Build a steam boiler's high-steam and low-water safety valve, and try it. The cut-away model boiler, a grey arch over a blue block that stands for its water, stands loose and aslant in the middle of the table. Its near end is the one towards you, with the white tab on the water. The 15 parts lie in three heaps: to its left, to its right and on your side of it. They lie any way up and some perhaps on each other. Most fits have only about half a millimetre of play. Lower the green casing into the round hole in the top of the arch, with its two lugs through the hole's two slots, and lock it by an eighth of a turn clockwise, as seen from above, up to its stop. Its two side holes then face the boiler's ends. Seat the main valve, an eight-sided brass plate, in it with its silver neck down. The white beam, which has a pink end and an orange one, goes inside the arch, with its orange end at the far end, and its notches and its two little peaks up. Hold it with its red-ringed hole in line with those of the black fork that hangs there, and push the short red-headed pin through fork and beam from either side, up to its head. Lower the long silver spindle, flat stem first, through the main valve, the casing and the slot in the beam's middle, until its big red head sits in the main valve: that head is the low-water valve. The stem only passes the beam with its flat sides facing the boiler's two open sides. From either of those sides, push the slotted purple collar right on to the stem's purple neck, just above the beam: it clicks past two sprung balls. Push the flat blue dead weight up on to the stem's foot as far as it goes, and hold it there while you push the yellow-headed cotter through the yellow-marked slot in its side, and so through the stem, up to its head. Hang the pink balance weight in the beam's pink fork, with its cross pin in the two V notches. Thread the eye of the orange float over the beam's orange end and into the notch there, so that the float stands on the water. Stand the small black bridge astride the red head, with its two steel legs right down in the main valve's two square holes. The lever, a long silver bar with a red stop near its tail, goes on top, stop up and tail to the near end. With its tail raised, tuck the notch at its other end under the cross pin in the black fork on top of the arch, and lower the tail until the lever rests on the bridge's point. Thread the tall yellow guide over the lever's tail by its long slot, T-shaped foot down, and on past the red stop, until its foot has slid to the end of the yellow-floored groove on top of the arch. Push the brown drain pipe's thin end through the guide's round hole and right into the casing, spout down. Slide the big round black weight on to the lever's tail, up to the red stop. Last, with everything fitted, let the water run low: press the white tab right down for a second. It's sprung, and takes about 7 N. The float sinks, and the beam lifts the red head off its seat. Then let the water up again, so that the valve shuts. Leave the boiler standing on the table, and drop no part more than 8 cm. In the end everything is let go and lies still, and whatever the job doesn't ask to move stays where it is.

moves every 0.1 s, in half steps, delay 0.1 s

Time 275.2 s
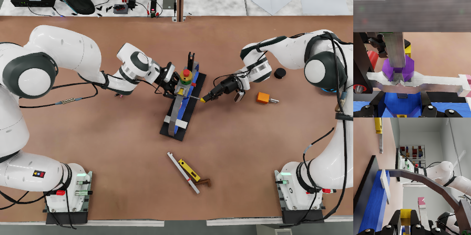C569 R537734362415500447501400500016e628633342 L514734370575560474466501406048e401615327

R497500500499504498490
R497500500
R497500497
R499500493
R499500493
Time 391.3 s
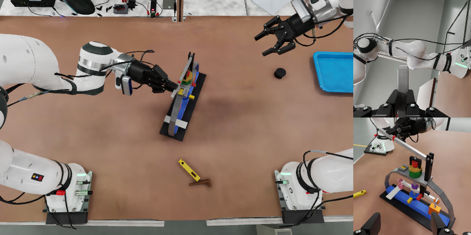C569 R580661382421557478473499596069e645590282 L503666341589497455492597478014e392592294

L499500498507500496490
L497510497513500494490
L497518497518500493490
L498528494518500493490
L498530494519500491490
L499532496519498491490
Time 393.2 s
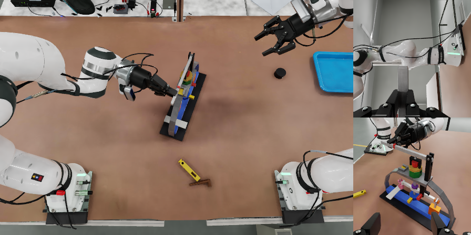C569 R580661382421557478473499596069e645590282 L503676340589499454501600501014e393594299

L499502496
L499502496
R500500500 L500500497500500500534
R501500502 L500500497500500500534
R500500500 L500500497500500500534
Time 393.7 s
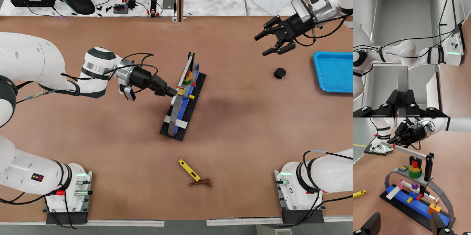C569 R580661382421557478473499596069e645590282 L503676340589500454502600502019e393594299

L499496498497500500524
R494510490499502498476 L490494506496500501512
R486518478499502496476 L479492513
R468538454494506490478 L459492522
R453556430491508484494 L441492527
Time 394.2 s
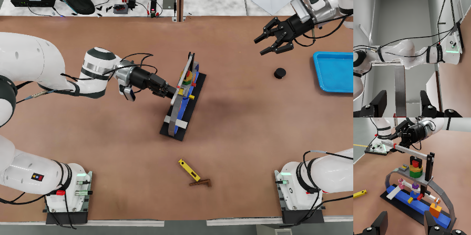C569 R580662381421558478473501596049e645590282 L502677341589500455502600504048e393594299

R434576399489514475500 L412488533504502505500
R424584375488518468500 L392484537512502511500
R421588359487522461500 L370474546525498520500
R426590356486526456500 L358462546535496528500
R433590357486530454500 L355454543542490533500
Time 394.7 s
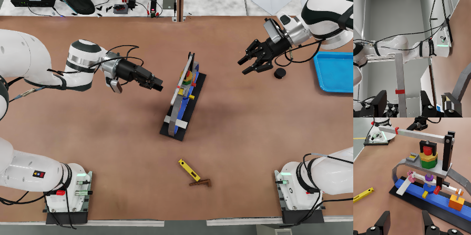C569 R565676365431568476481515597045e644589274 L487677351591508458496599511048e389592296

R438592364488532452500 L357454542544486539500
R443592370489534451500 L361456541545480543522
R445594375489536451500 L361458541544476544522
R445594381491538450500 L368450543538474541521
R446594385494540450500 L373444543533474538508
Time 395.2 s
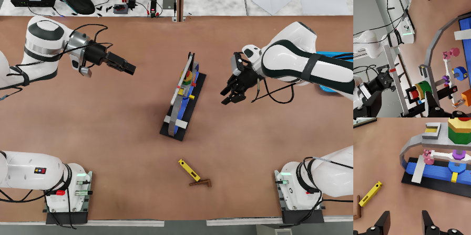C569 R549693340451584478506529596045e642589264 L462670363589538476473588539066e383587276

R444594390497540450500 L407434536523478530500
R441598392498540452500 L437428531518482524500
R437600396499540453500 L466440519509488516500
R434602399499540456500 L482454513503492513500
R429596405499536462500 L488470508499496508500
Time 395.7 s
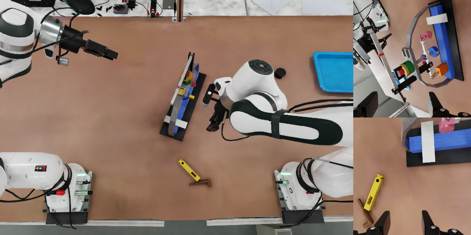C569 R537709317478596485539523589045e635590263 L448659370585553495456576548070e382588259

R424590412497534466500 L490484506497498508500
R420592413497534469500 L491490505495500507500
R414596410496534471500 L493492504495500507500
R409600401495530476500 L493490504495500507500
R407604390493528477500 L493490504495500507500
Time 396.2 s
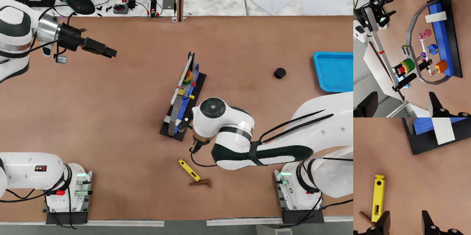C569 R525725299500600493562506579045e622593279 L448657370584554496454574549070e382588257

R428600404493522482500 L495490504497500505500
R449594425494516484500 L497492503
R472572458496508490500
R489550481498504494500
R496524493 L502502496
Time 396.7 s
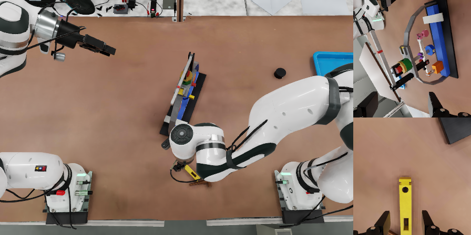C569 R514742285509599489571501571045e604604296 L447656371582557496451573548070e382588257

R500508497 L502502496
R502498496 L502502496
R502498493
R502498493
R502498493
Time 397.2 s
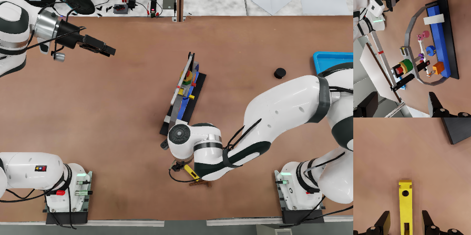C569 R513744285510599488571501570045e602606298 L447656371582557495452574547070e382588257

R502498493
R503498495
R503498497
hold
hold
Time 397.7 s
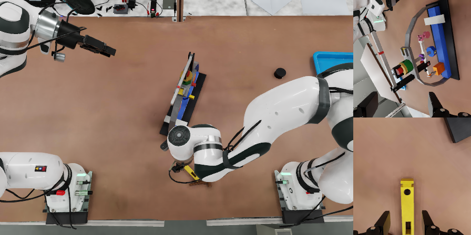C569 R513744284509599489571501570045e602606297 L447656371582556495452574547070e382588258

hold
R503498500
R504498502
R506498500
R506498500
R504498502
R501498502
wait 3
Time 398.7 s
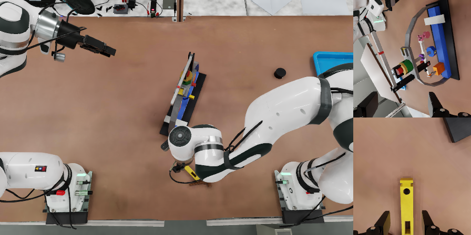C569 R513744284509599489571501570045e602605297 L447656371582556495452574547070e382588258

hold
R503510500
R504518499
R504532499
R504544499
R503550497
R499556493500500500500
R494554490
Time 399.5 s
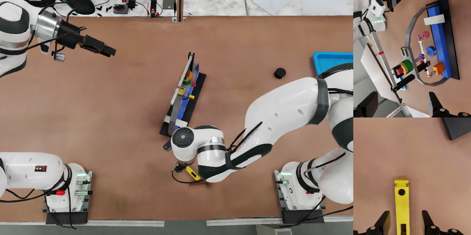C569 R515748285509599490571501570045e602606297 L447656371582556495452574547070e382588258

R492552488
R491548489
R492544491
R492540494
R492536494
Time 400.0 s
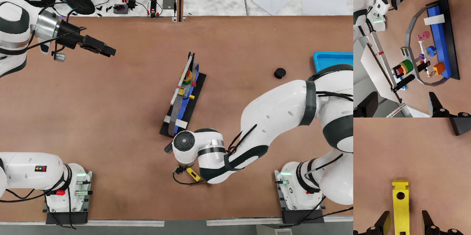C569 R516753284508599491571501570045e599608298 L447656371582556495452574547070e382588258

R490530495
R490526495
R490524495
R490522495
R490520495
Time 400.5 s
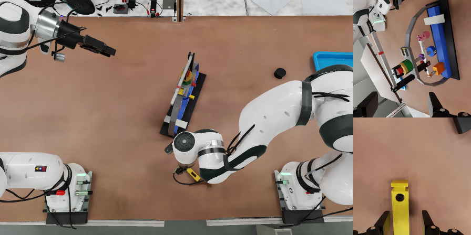C569 R516755283508599491571501570045e598609298 L447656371582556495452574547070e382588258

R490520495
R489518496
R490514498
R490508501
R493502501
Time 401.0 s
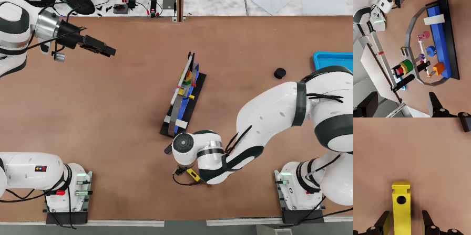C569 R516758283509599490571501570045e596610299 L447656371582556495452574547070e382588258

R497498503
R501496502
R503496500
R504496502
R504496502
R504496502
R504496502
R504496502
R504496502
R504496502
R504496502
R504496502
R503496500
R503496500
R503496500
hold
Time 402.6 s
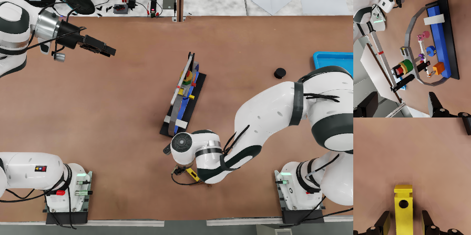C569 R515758283509599490571501570045e595611299 L447656371582556495452574547070e382588258

hold
hold
hold
hold
hold
hold
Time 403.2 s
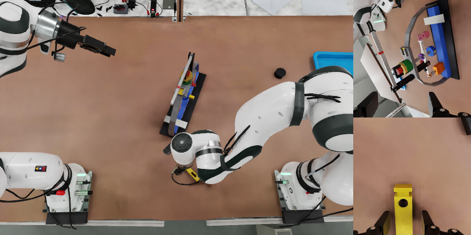C569 R515758283509599490571500570045e595611299 L447656371582556495452574547070e382588258

hold
hold
hold
R497500500500502500460
R499500498500502500460
R499500498500502500460
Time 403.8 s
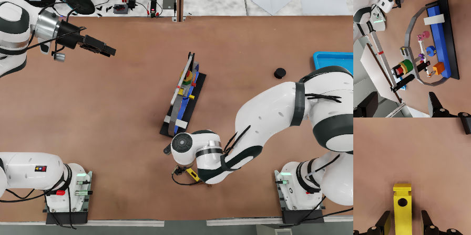C569 R515758283509599490571500570036e596611299 L447656371582556495452574547070e382588258

R499500498500502500472
R499500498500502500477
R499500498500502500477
R499500498500502500477
hold
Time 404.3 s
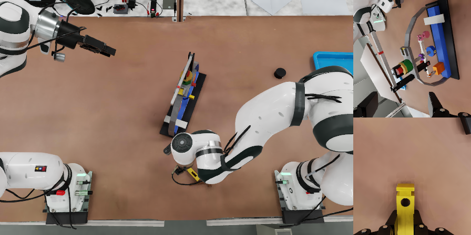C569 R515758283509599490571500570023e596611299 L447656371582556495452574547070e382588258

hold
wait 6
R500486500
R500472500
R497444503503492497490
R498420504509482495490
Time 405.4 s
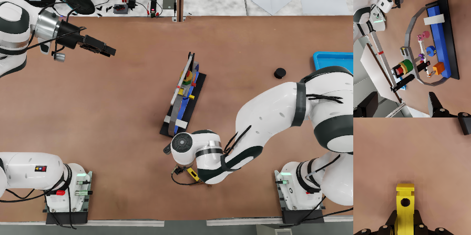C569 R515756283509599491572500569023e596610298 L447656371582556495452574547070e382588258

R495400515521462487490
R485392526530448482490
R475396535536436477490
R468408546540430473490
R468424554541428468490
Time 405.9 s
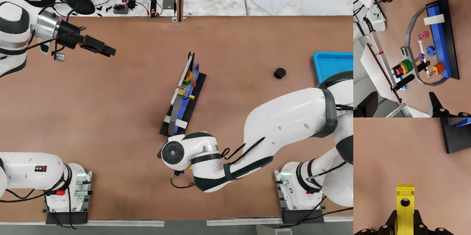C569 R514739285517598509553483583022e600604289 L447656371582556495452574547070e382588258

R466436558541430462490
R463442561539432456490e439544494
R457450558538432452490e429554498
R455458555532436446490
R452464552530440443490
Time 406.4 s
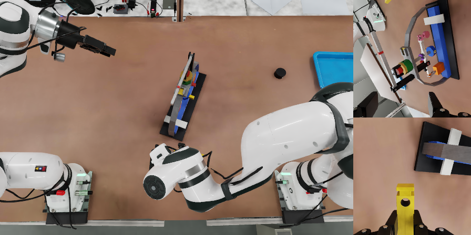C569 R512723293528585544507452588022e596606283 L447656371582556495452574547070e382588258

R452466549530444437490
R451464550530446434490
R451464550531452431490
R452462552529456430490
R452460552530460427490
